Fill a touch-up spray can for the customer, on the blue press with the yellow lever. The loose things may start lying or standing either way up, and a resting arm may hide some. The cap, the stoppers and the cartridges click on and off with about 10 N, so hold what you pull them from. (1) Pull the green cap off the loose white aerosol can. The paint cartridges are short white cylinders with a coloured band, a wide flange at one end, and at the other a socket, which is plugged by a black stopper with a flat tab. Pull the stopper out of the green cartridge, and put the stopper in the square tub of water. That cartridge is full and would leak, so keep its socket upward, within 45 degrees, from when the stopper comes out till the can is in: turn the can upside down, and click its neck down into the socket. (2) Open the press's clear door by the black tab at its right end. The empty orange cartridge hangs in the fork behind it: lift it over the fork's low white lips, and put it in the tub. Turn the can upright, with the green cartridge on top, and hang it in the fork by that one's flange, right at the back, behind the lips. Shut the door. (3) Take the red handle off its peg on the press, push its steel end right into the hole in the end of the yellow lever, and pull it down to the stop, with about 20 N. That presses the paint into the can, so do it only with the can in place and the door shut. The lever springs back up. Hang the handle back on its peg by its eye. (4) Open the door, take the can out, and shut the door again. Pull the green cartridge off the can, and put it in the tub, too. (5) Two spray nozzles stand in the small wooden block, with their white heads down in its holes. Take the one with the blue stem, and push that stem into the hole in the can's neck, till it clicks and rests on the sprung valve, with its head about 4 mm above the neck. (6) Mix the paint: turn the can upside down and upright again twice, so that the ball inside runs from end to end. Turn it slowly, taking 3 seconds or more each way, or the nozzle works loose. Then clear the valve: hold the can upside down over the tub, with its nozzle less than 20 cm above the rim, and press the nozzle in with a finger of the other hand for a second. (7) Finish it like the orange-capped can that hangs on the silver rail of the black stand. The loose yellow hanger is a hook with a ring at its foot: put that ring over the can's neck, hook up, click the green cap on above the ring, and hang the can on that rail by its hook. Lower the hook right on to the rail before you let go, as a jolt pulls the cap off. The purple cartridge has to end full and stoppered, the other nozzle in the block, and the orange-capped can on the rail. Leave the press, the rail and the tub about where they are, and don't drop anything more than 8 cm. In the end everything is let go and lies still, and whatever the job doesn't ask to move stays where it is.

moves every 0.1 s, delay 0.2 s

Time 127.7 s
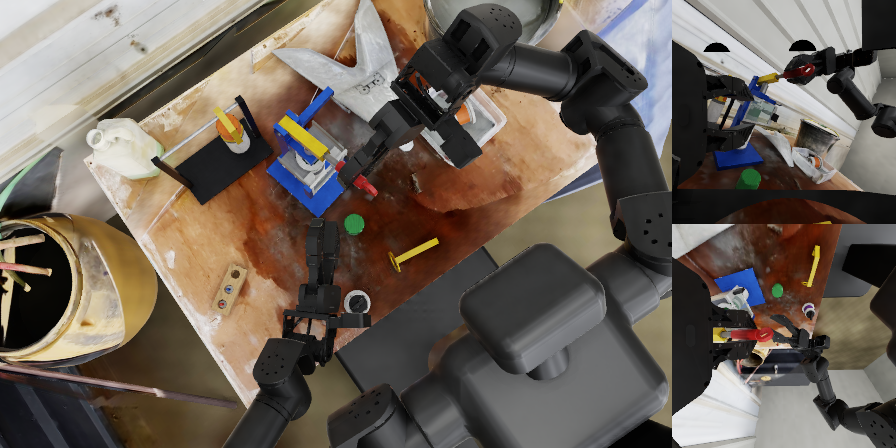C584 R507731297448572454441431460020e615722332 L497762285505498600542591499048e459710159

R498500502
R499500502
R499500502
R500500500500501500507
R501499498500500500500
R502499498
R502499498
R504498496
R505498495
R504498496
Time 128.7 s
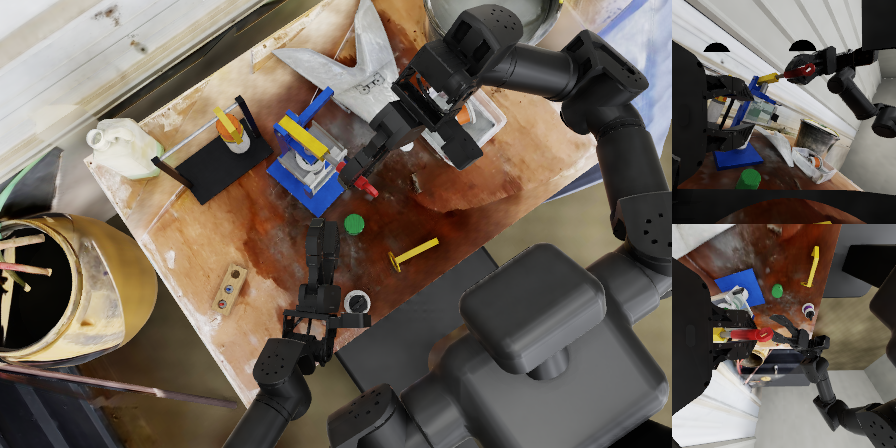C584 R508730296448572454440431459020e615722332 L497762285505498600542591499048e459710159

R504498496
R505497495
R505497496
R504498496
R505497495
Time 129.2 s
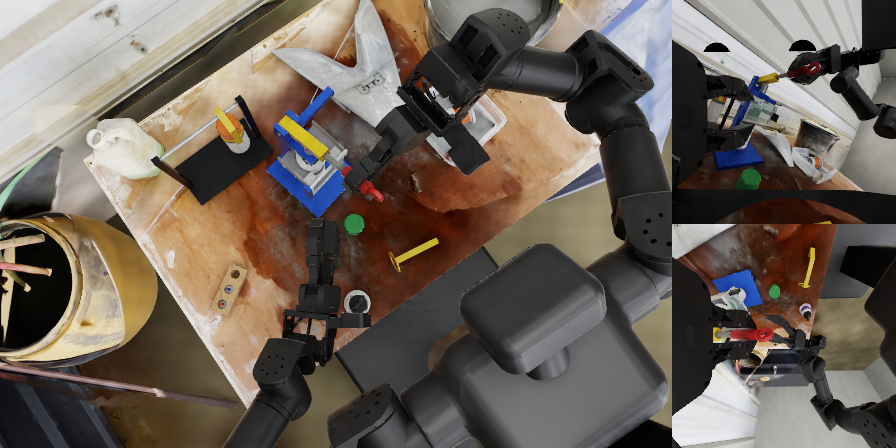C584 R510730294448572454440431459020e618722332 L497762285505498600542591499048e459710159

R504498496
R504498496
R505497495e508496501
R505497496e507496501
R505498496
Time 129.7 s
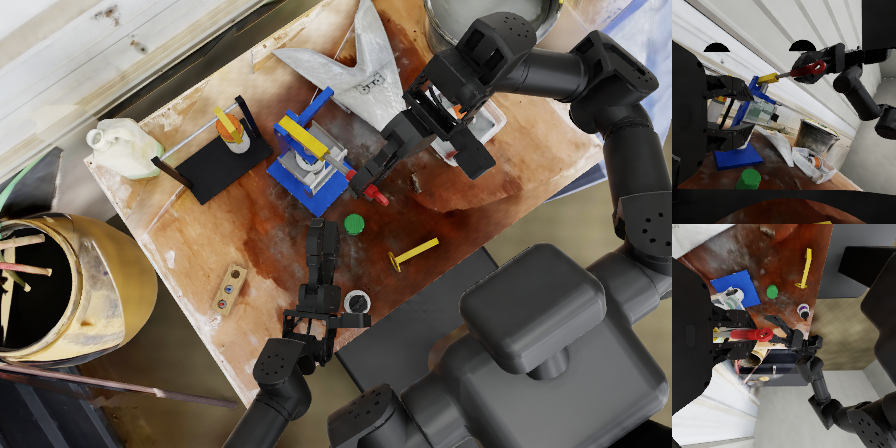C584 R512729292448572454440431459020e620721332 L497762285505498600542591499048e459710159

R505498495
R504498497
R504498498
R505498497
R504498497
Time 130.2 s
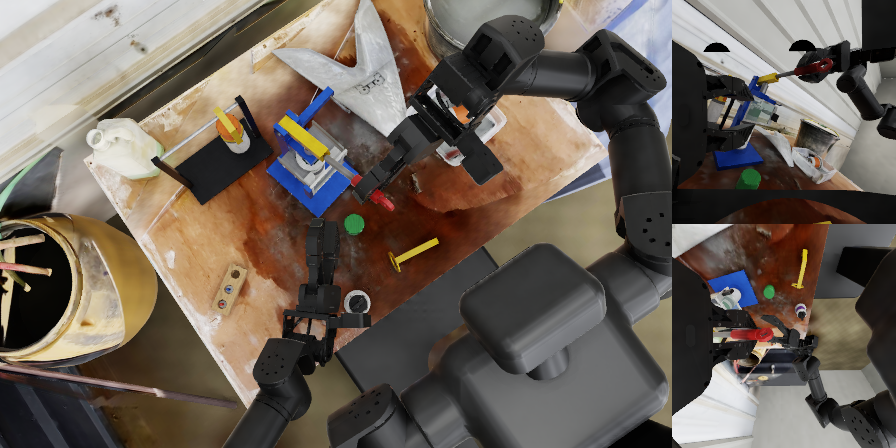C584 R514728290448572454441431459020e622720332 L497762285505498600542591499048e459710159

R504498497
R505498497
R504499497
R502500499
hold
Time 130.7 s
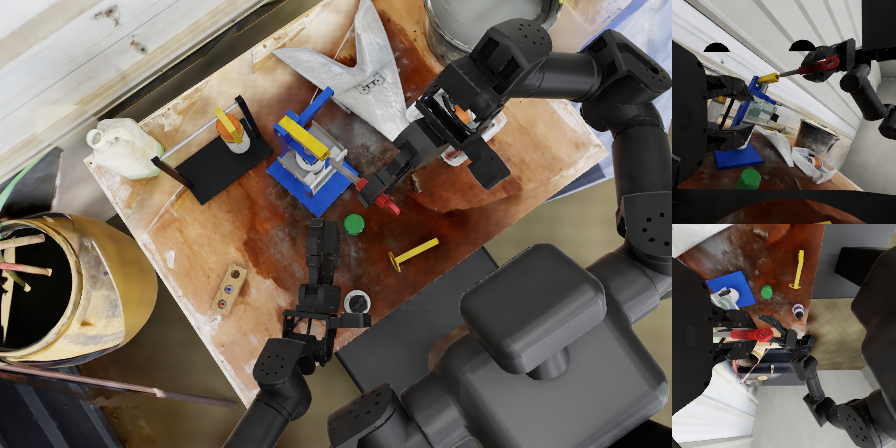C584 R516727288448572454441431459020e624720332 L497762285505498600542591499048e459710159

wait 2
R505502502496508499490
R509506503492515498490
R508511507491516498490
R505513510491516498490
R502514512490517498490
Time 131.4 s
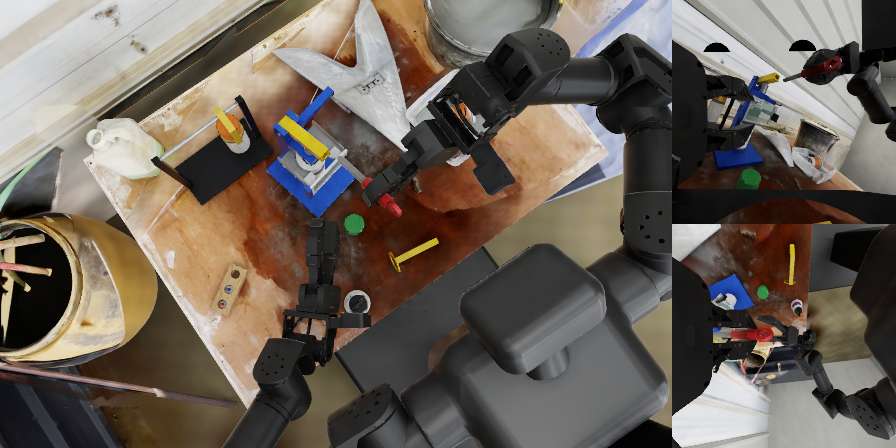C584 R518728289443569456435429474020e632720331 L497762285505498600542591499048e459710159

R502514512490516498490
R501514513490515498490
R501513513489515498490
R500514513488516499490
R500514514488515499490
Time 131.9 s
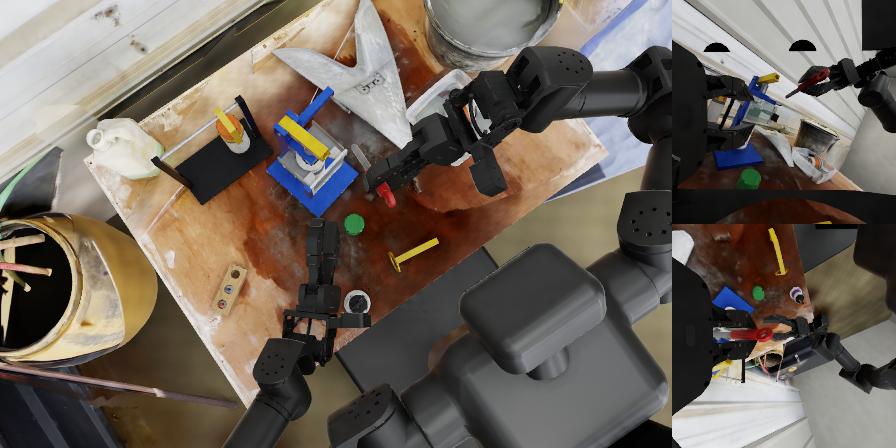C584 R518734296432563462430429508020e646721327 L497762285505498600542591499048e459710159

R501515513488514499490
R500514514488515499490
R500515513487514499490
R499514513487514500490e510508490
R499515515487514500490e509509490
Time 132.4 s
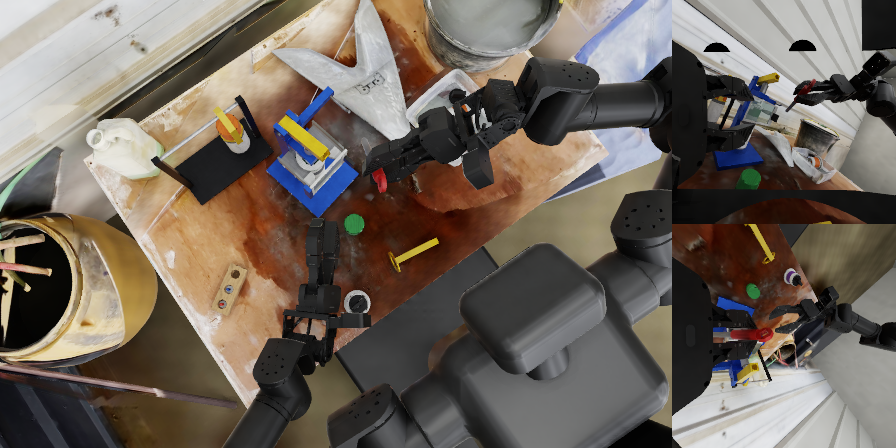C584 R517740302423556469436434539020e654721323 L497762285505498600542591499048e459710159

R498514513486513501490
R498514514486513501490
R499514515486513501490
R498514515486512502490
R497514515485512502490
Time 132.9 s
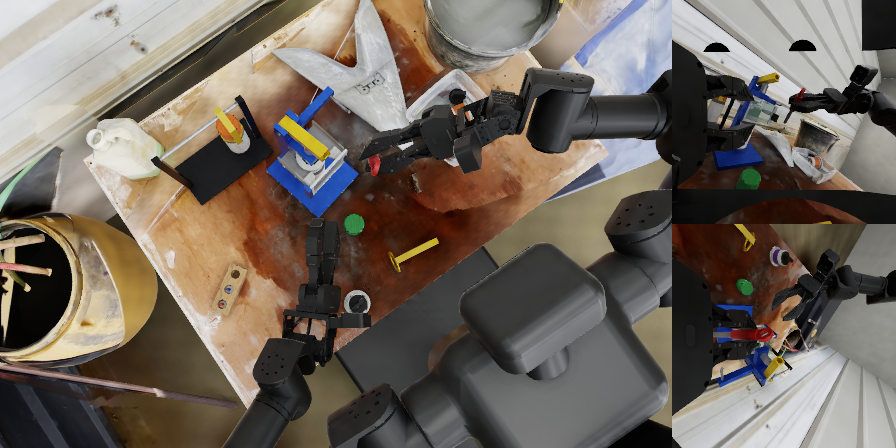C584 R516746311415547477453448571020e658725318 L497762285505498600542591499048e459710159

R497514515484512502490
R497513515485512502490
R496514516485511503490
R495513516484511504490
R494514518483511504490
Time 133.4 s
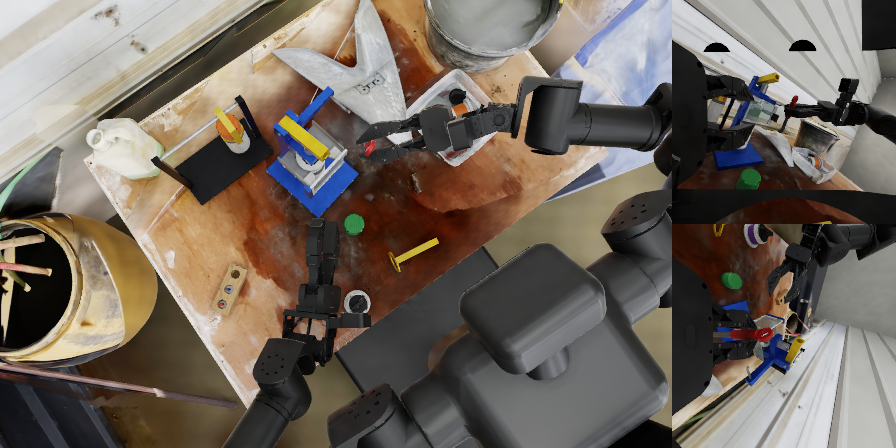C584 R514753319409538485473469591020e660731314 L497762285505498600542591499048e459710159

R494512517485509504490
R496507512491506502490
R495504509494504502490
R493502509495503502490e491513494
R493503509495503501490
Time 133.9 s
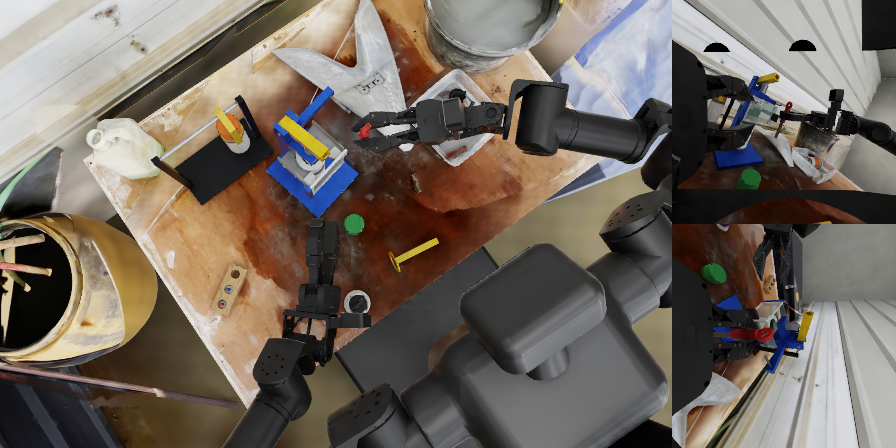C584 R512758326405531491488490599020e658738309 L497762285505498600542591499048e459710159

R495502508496502501490
R495501507497502502490
R495500507498502502490
R495500506497502501490
R495500506497501501490
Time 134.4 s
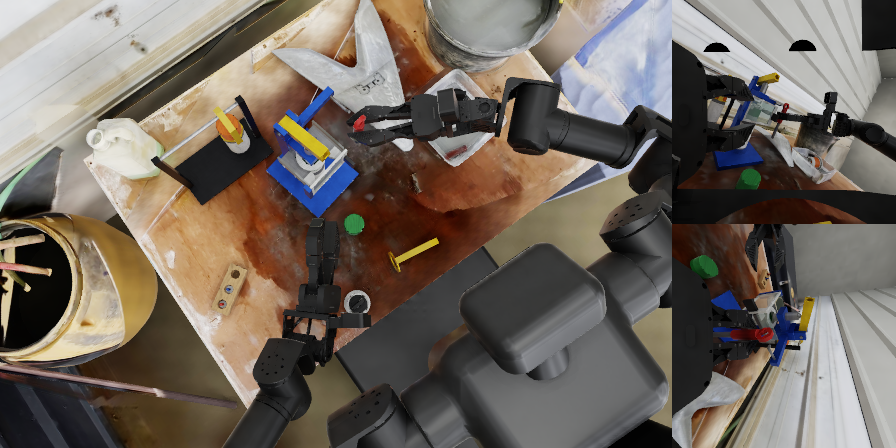C584 R509760330404528494493497600020e655742307 L497762285505498600542591499048e459710159

R496499504
R498499501
R499498499
R499498499
R499499499
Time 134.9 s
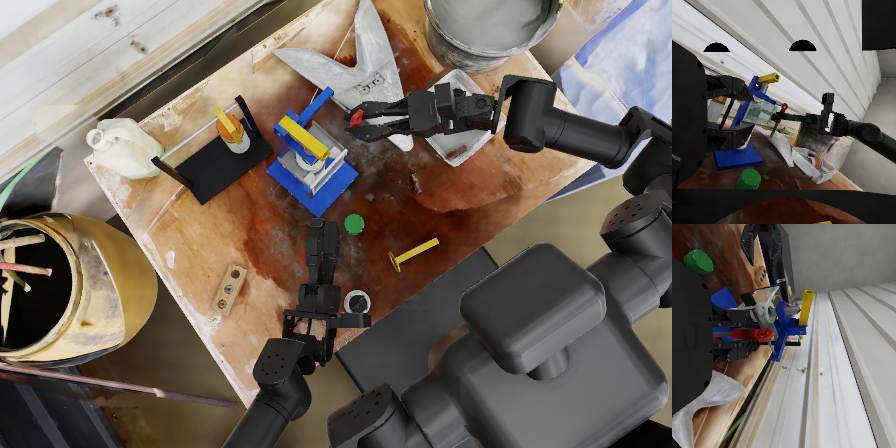C584 R507761333404527494494501600020e652744307 L497762285505498600542591499048e459710159

R499499499
R499499499
R499499499
R499499499
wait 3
R497499502500501500490
R495499504500502500490
R494500506
R494501506500502499490
R494502506
R494502505
R494503505
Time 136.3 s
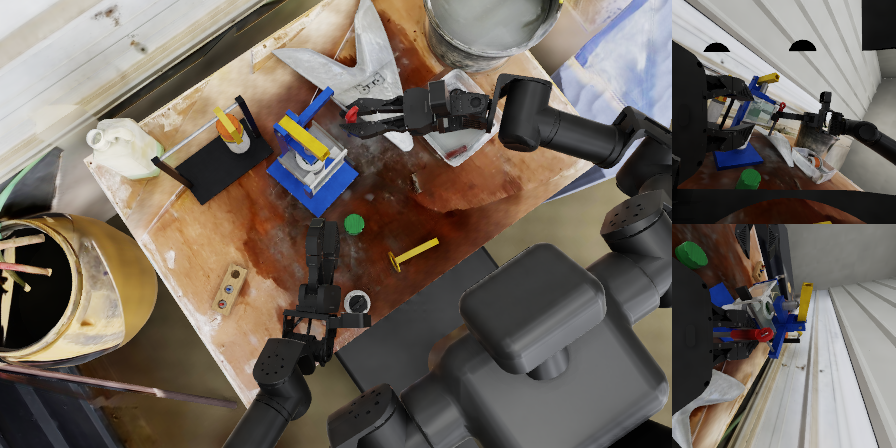C584 R505760335404527497497501600020e650745308 L497762285505498600542591499048e459710159

R494502505
R494502505
R495501506
R497501504
R497501504
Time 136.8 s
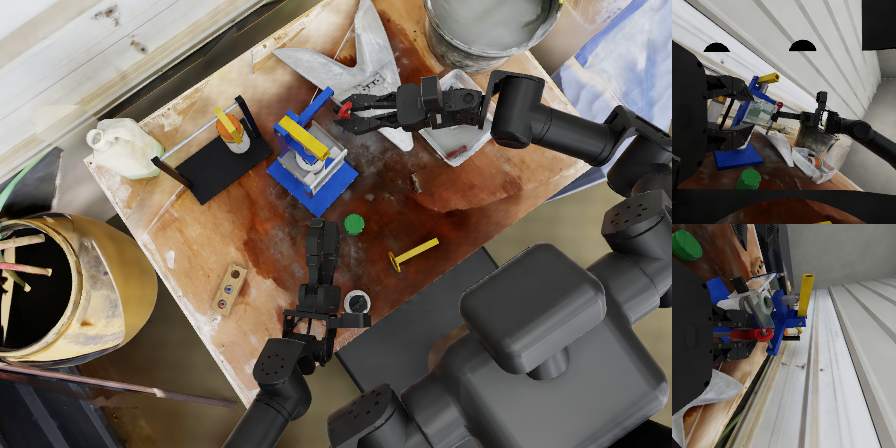C584 R502761338404527497497501600020e646746308 L497762285505498600542591499048e459710159

R495501504
R496500503
R497502502
R498506502
R498504502
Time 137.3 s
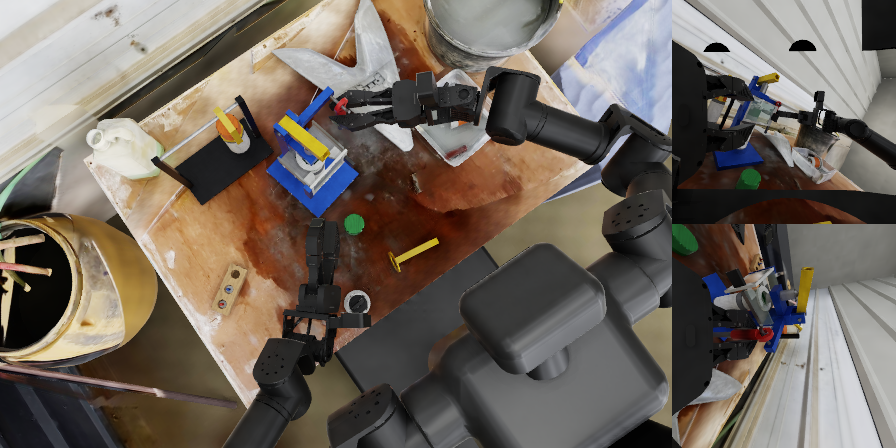C584 R500761339404527497497500600020e644747309 L497762285505498600542591499049e459710159

hold
hold
hold
hold
R500500500501500500526 L505500504501503507500
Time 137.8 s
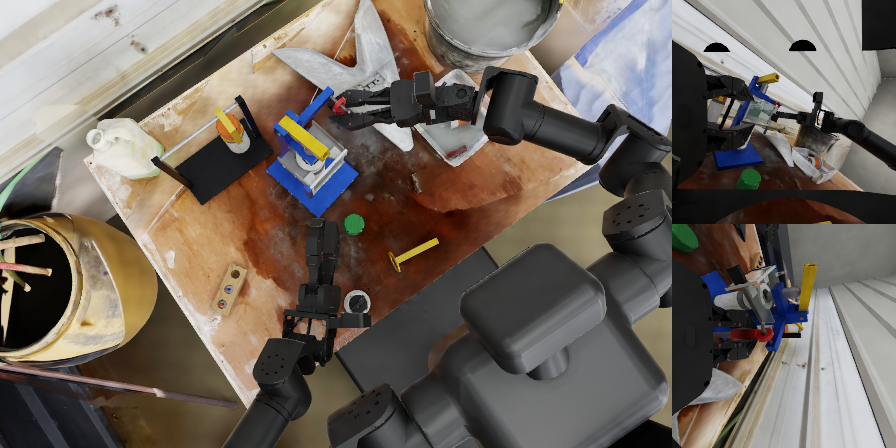C584 R499762340404527497497501600020e643747309 L497762285505498600542591499049e459710159

R500500500500500500526 L511499508501506514500
R501500499500500500521 L511498512501506516500
R501501499500500500508 L512496513502506516500
R504500500 L514496517503506516500
R508500501 L514497521503506516500
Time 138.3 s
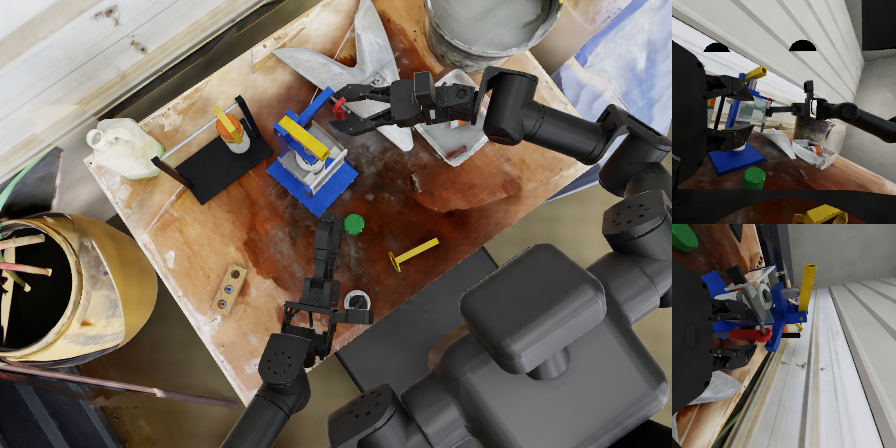C584 R499762340404527497497500600043e643747309 L501763288512500599526597497049e458712160

R516498501 L512497528503504511500
R522497500 L509498534502502507500
R524497501 L508498533502502505500
R528501494500502500521 L503497518501501503500
R532505488500503500521 L499498505
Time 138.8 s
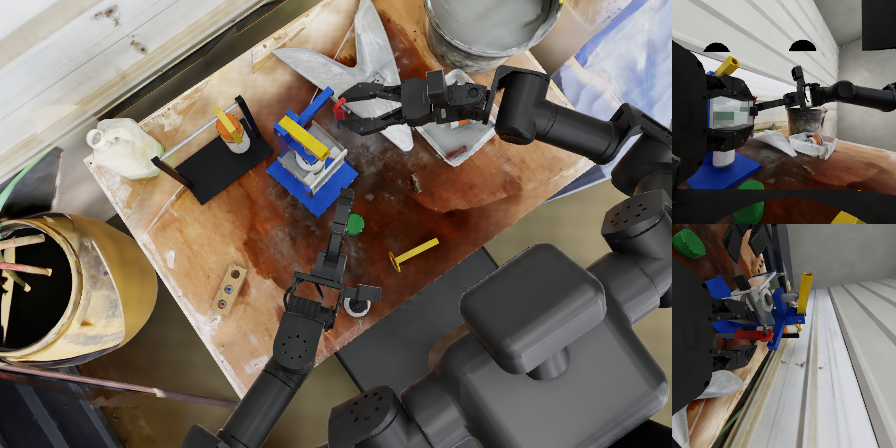C584 R504760340404527497497500600044e648745309 L509762300522500598503600499049e458723167

R532509483499503500516
R525514480499504500506
R520521473499505501500
R517523470499505501500e519504471
R515525468499506500500e515506470
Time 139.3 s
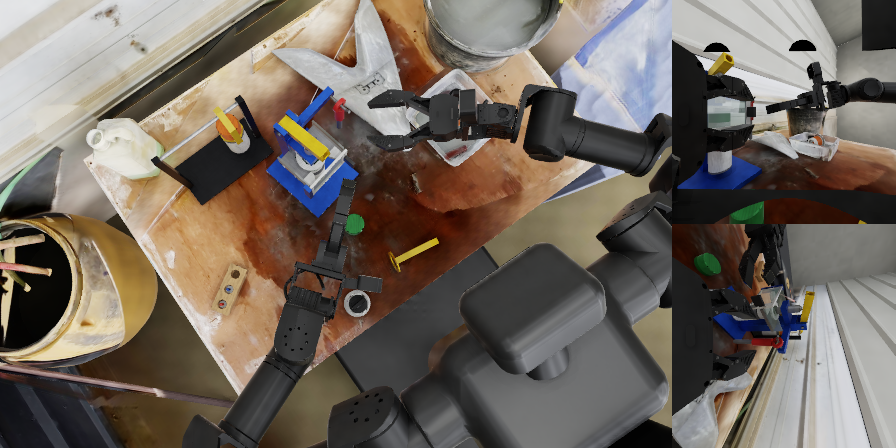C584 R518762333403524504504499600064e663740301 L509762305523500597500600500049e459726170

R512523469499506502500
R510522469498505502500
R507518479498503500500
R505513482498502500500
R505511485499503501500
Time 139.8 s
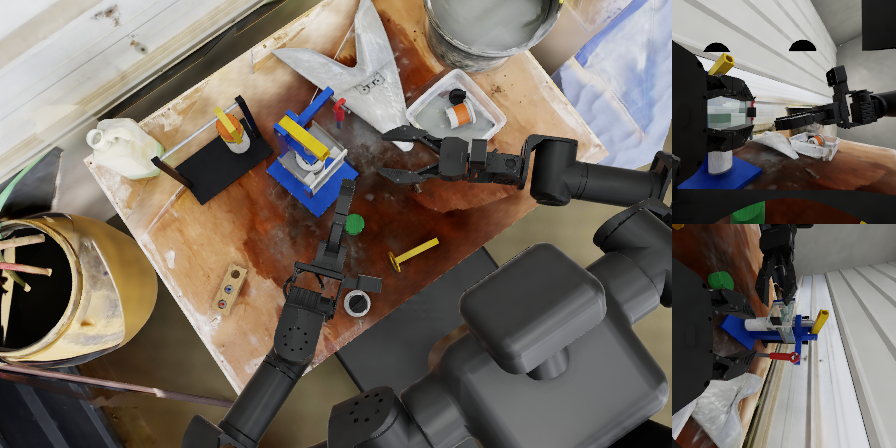C584 R524771321403521514514499599064e670743289 L509762305523500597500600500049e459726170

R505513484499503501500
R504512487
R504510489
R503507492499502500500
R503507494
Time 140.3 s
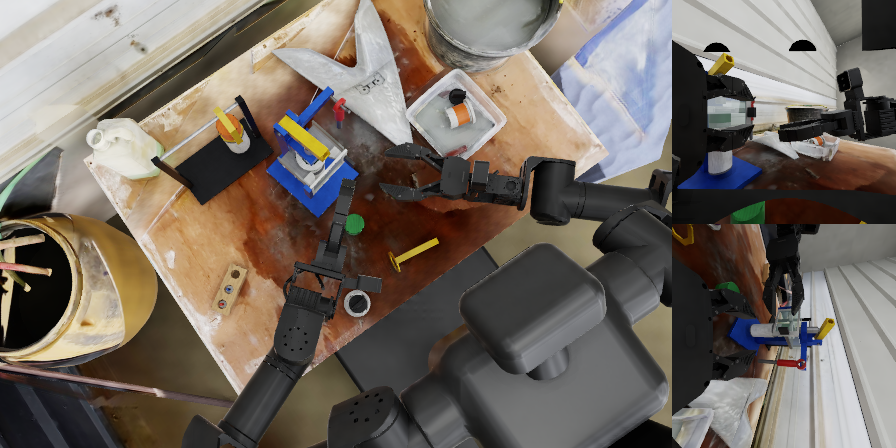C584 R526776314403519517517500598064e671744283 L509762305523500597500600500049e459726170

R502507493
R503507494500501500500
R503506493
R502506495
R501504498
